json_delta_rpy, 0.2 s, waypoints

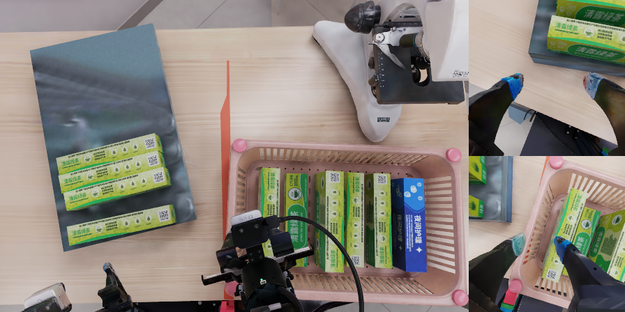R 243 -42 149, 53 12 -84, 24 -97 1, 41. L 167 244 120, 65 26 -71, 37 -93 0, 80. Camera 292 -18 714, 13 -1 -99, -3 -100 0

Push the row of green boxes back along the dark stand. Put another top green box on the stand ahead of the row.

{"right": {"position": {"x": -8.7, "y": -15.2, "z": -3.9}, "rotation": {"roll": 0.5, "pitch": 1.1, "yaw": -8.3}}, "left": {"position": {"x": 18.2, "y": -25.2, "z": -2.0}, "rotation": {"roll": -0.5, "pitch": 1.6, "yaw": -3.9}, "grip": 0.86}}
